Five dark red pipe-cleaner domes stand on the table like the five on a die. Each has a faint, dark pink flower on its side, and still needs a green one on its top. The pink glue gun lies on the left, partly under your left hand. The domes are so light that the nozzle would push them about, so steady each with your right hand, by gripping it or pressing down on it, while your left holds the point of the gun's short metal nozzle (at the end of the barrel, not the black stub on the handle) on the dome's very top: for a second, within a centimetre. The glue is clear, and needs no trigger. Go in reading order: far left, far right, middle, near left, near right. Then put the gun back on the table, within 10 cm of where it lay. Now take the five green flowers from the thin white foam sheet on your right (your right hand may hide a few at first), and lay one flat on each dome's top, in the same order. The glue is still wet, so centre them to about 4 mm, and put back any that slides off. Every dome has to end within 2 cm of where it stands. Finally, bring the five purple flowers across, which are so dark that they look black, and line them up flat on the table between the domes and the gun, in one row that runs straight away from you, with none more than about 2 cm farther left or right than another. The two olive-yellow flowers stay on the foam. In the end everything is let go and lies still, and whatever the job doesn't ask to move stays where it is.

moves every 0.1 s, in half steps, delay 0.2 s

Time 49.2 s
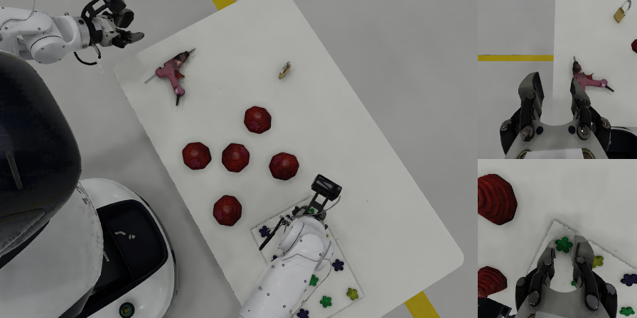C578 R546768275521591537586501449029e488699189 L433738390570557544550505414055e323662341

R474468562501494498490
R476466563503494499490
R475468564504494498490
R475470564
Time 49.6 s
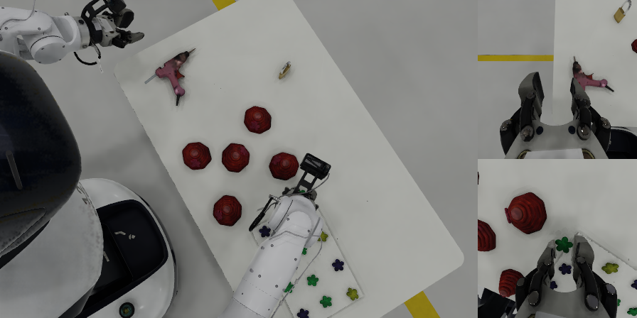C578 R538762289520590538588501453029e488700197 L433738390570557544550505414055e323662341

R472472565501496498490
R473474563501494498490
R476482563
R474488562501496498490
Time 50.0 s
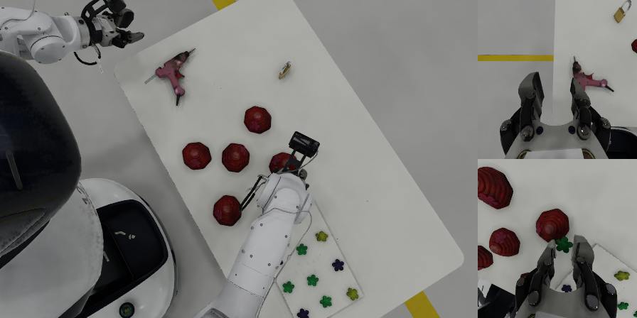C578 R532759300519590539590500456029e487700205 L433738390570557544550505414055e323662341

R473492563501494498490
R474494562
R474496562501496498490
R473496563
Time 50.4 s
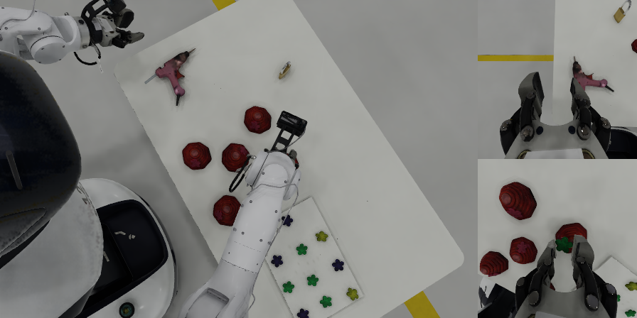C578 R525758312518590539591500458029e486699215 L433738390570557544550505414055e323662341

R473498563501496498490
R473498563501494498490
R477500556
R482498552501496498490
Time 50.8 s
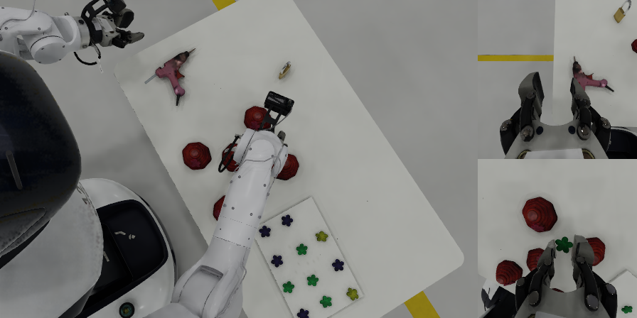C578 R517759326516590540593500462029e483697226 L433738390570557544550505414055e323662341

R489498538
R493498531
R493498526
R494496525
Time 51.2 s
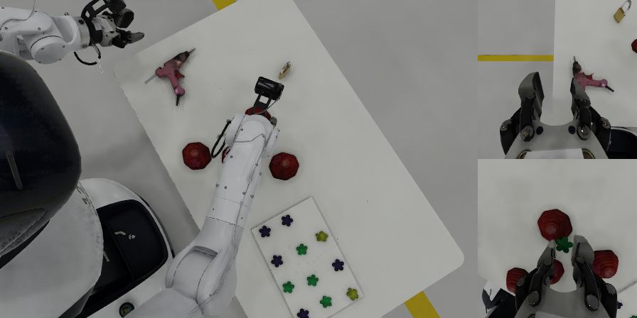C578 R514760333515590540593500464029e480694233 L433738390570557544550505414055e323662341

R499496521
R500496519501498498490
R500496516
R501498514
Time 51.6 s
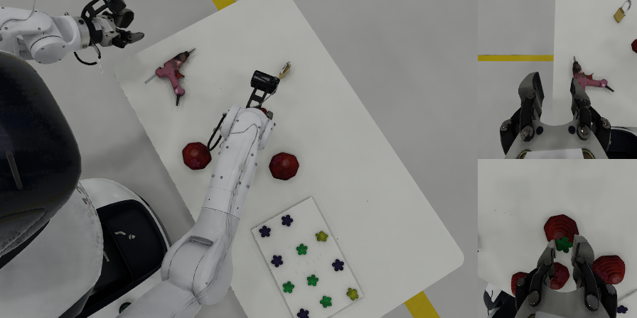C578 R512761337515590540593500464029e479692238 L433738390570557544550505414055e323662341

R501500514
R501498514
R504496509
R506494506
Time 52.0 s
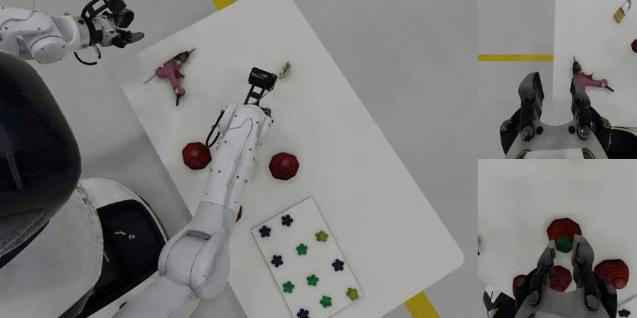C578 R510762339515590540593500464029e478691240 L433738390570557544550505414055e323662341

R507494504
R507492504
R506492506
R502494504
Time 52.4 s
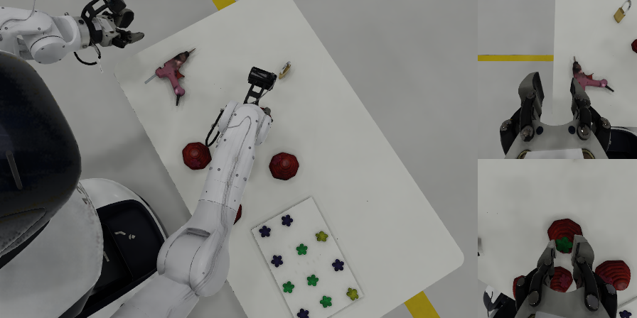C578 R511762340515590540593500465029e477691241 L433738390570557544550505414055e323662341

R502496501
hold
hold
hold
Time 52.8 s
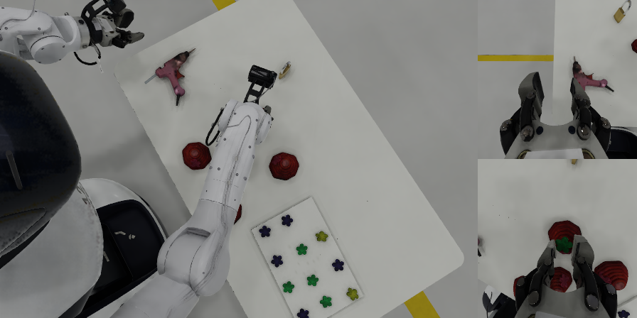C578 R511761340516590541594500465029e478690241 L433738390570557544550505414055e323662341

hold
hold
hold
hold
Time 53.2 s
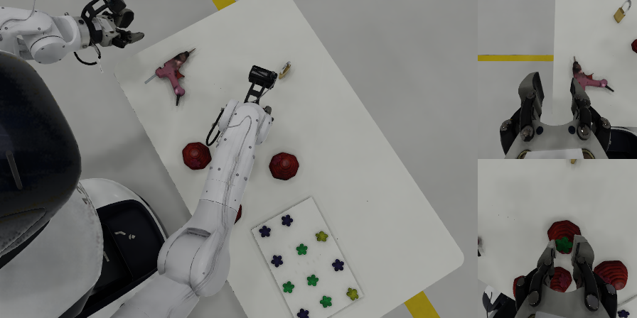C578 R511762340516590541593500464029e478690241 L433738390570557544550505414055e323662341

R500504500
R502510501
R500508500
hold
R498498503500500500514
R498498503499500502511
R498498503500500500507
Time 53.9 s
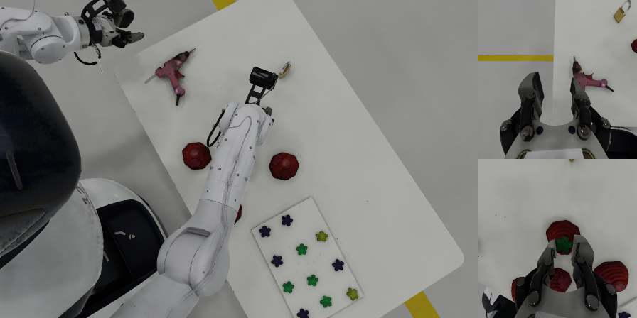C578 R511763340516590540593500464035e477690241 L433738390570557544550505414055e323662341

hold
hold
hold
hold
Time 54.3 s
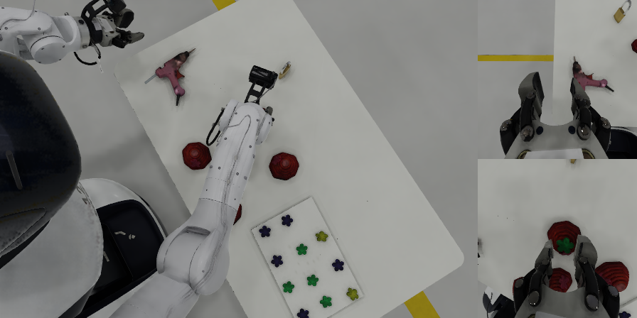C578 R511762340516590541593500464038e477690241 L433738390570557544550505414055e323662341

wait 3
R501486498
R501472498
R507476476502502501500
R516488451502506501500
R521496435500510500508
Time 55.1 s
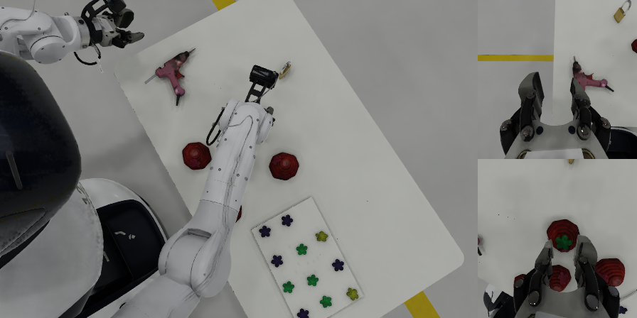C578 R512758338516590540593500464038e479692237 L433738390570557544550505414055e323662341

R517492442502508501508
R515490444502508501505
R519492439502508501500
R518492440502508501500
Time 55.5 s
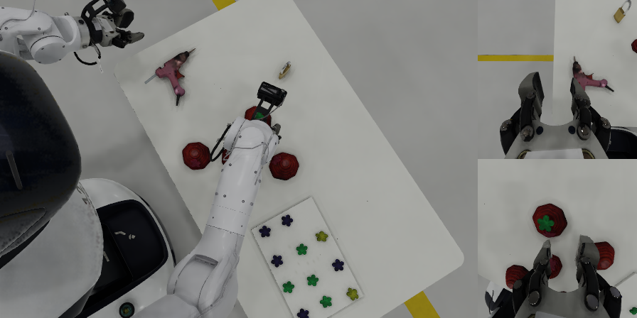C578 R517758323519590538590500457045e482698224 L433738390570557544550505414055e323662341

R519492439502510501500
R518492440503508499500
R519492439502508501500
R519494439502510501500
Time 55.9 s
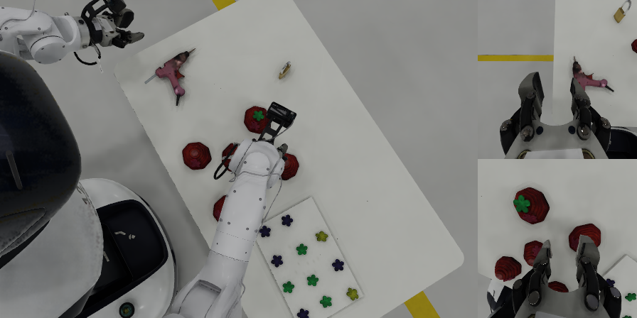C578 R521757311521590538587500452045e483701213 L433738390570557544550505414055e323662341

R520494440500510500500
R517496438500508500500
R519494439502508501500
R520498437502510501500
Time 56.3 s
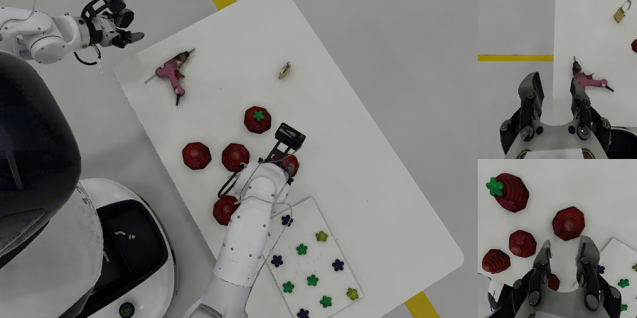C578 R525757298524590536584500446045e484703202 L433738390570557544550505414055e323662341

R521500438500510500500e507492443
R519506439500508500500e507490443
R519508439501508498500
R519512439502508501500
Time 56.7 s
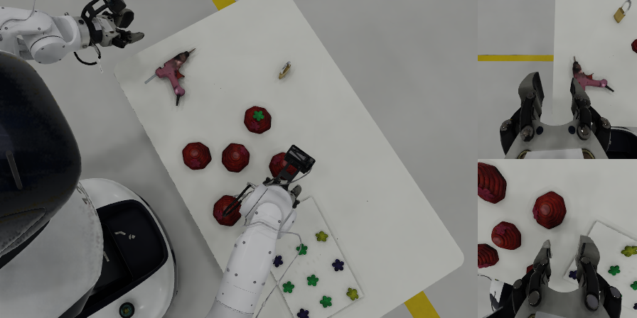C578 R531758283526590534580500440045e484702189 L433738390570557544550505414055e323662341

R520512440502510501500
R520512440500510500500
R519516439500508500500
R520516437500508500500
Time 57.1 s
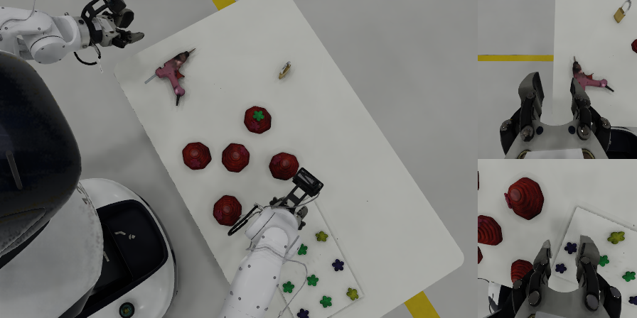C578 R534761272528590533576500435045e483701180 L433738390570557544550505414055e323662341

R519518439500510500500
R518516443500510500500
R517514449500508500500
R513508463
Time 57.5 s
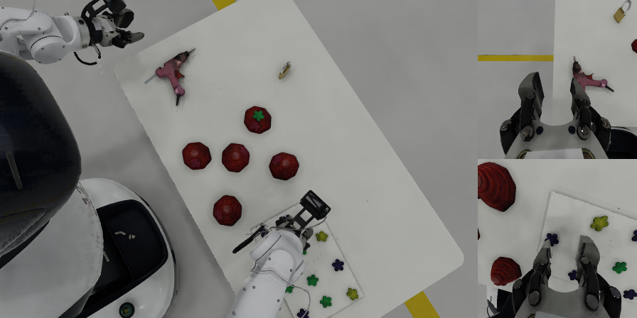C578 R539765258531590530571500429045e480699172 L433738390570557544550505414055e323662341

R509508470502504501500
R508508475
R508506475500504500500
R507504481
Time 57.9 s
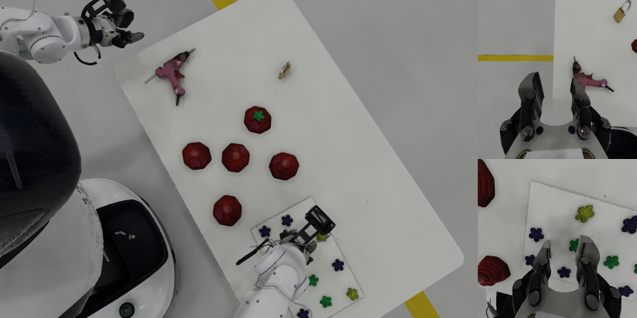C578 R541767252531590530569500428045e479698168 L433738390570557544550505414055e323662341

R506502487
R505502489
R504504486
R505504484
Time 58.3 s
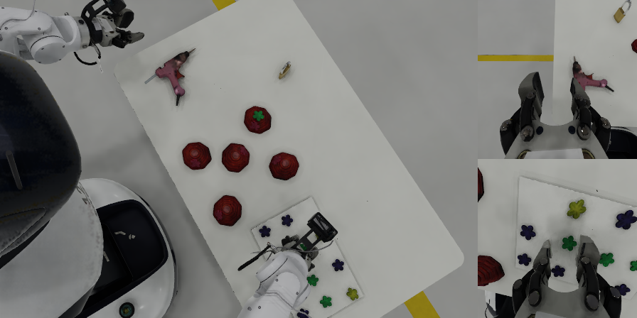C578 R542767249532590530568500427045e479698166 L433738390570557544550505414055e323662341

R506504487
R504500493
hold
hold
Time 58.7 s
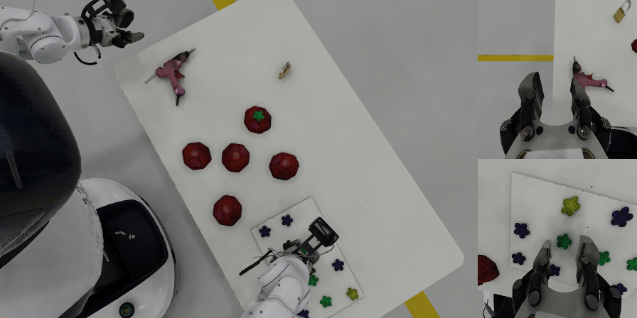C578 R542768247532590530568500427045e478697165 L433738390570557544550505414055e323662341

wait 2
R500506500
R499512502
R499516502
R496512502
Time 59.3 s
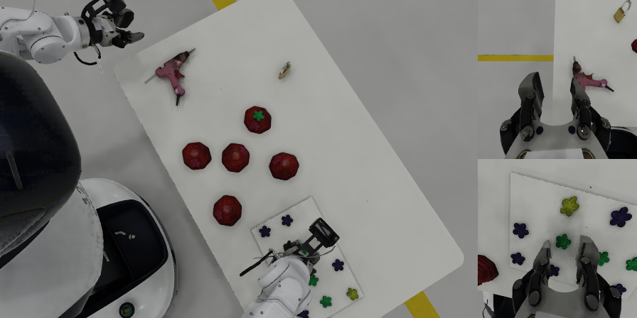C578 R543769247532590530568500427045e478697165 L433738390570557544550505414055e323662341

R496512502
R496514502
R496512502500500500473
R496506502500500500473
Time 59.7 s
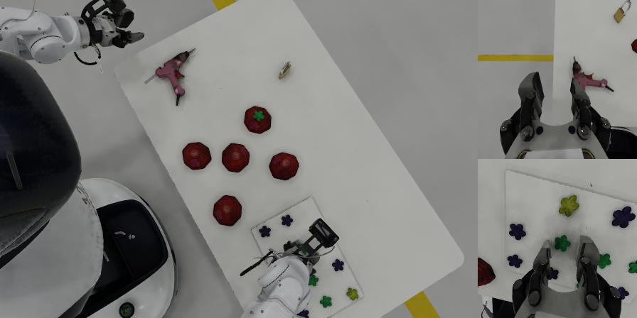C578 R543771247532590530568500427045e478698166 L433738390570557544550505414055e323662341

R498502503500500500482
R496504502500500500491
R496504502500500500491
R496502502499500502491
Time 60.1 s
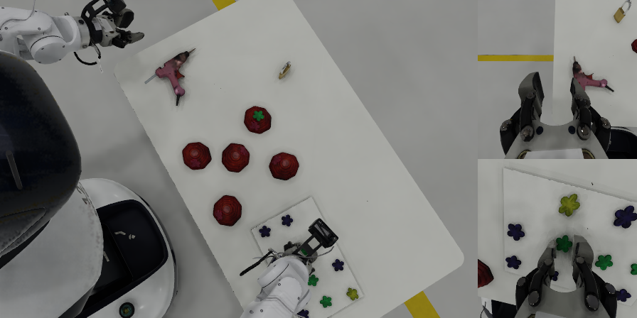C578 R543771247532590530568500427027e478698166 L433738390570557544550505414055e323662341

R496502502
R496502502
hold
hold
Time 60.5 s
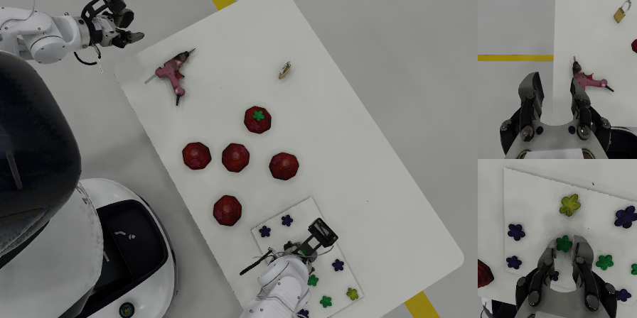C578 R543771247532590529568500427027e478698166 L433738390570557544550505414055e323662341

R499488502
R499474502
R499464525501498498490
R501462545502496497490
R495464562504494498490
R493464561501492498490
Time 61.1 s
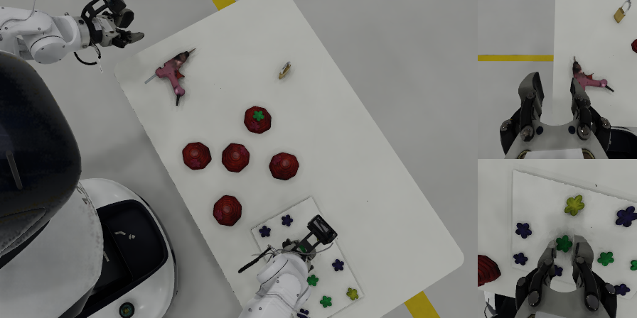C578 R540766253530590530570500428027e479698169 L433738390570557544550505414055e323662341

R495464562501492498490
R496466561501494498490
R496470561501494498490
R496474561501494498490
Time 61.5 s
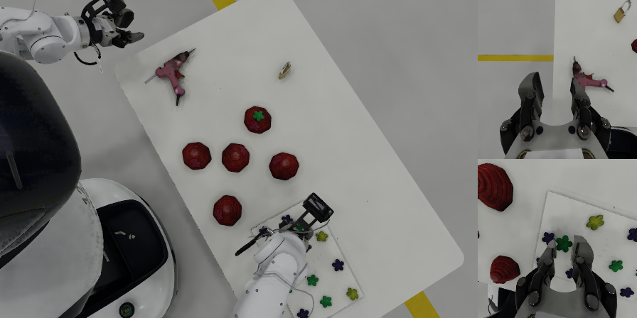C578 R538761264529590531573501432027e482700175 L433738390570557544550505414055e323662341

R495480562501494498490
R495484562501494498490
R493492561501494498490
R495498562499494497490
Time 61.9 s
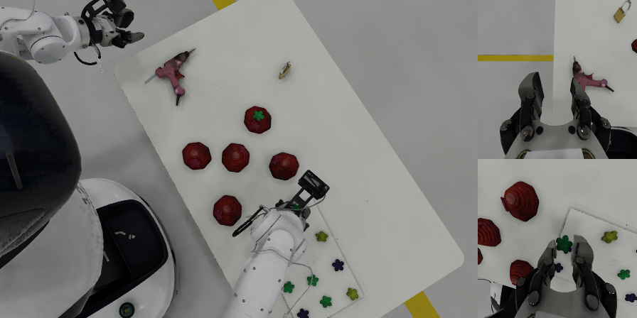C578 R535758279527590534577501436027e484701186 L433738390570557544550505414055e323662341

R493500561498494499490
R493500561500494500490
R495502558501494498490
R498502550501494498490
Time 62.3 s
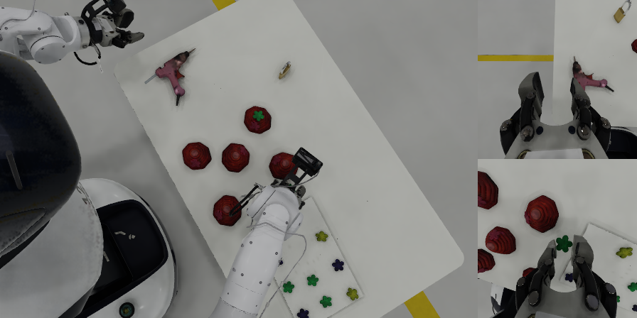C578 R532759290526590534579501439027e485702196 L433738390570557544550505414055e323662341

R500500538
R504500528
R502500524500498500490
R504500521
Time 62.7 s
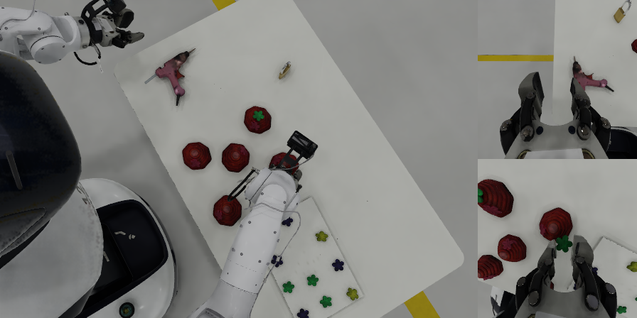C578 R531760299525590535581501442027e486701203 L433738390570557544550505414055e323662341

R503498518
R503498514
R504500512
R505502510
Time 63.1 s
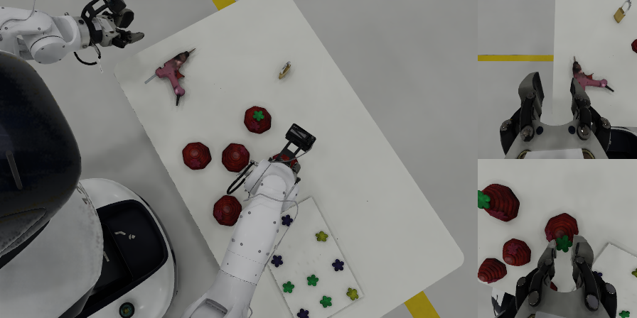C578 R530760303524590536582501443027e486701208 L433738390570557544550505414055e323662341

R504504512
R505502510
R507498504
R507496500
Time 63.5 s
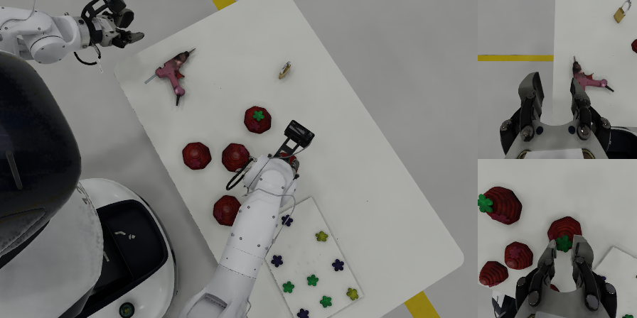C578 R530762305524590536582501443027e485701209 L433738390570557544550505414055e323662341

R507496500
R507496500
R507496500
R505496499
R504498498
R503498499
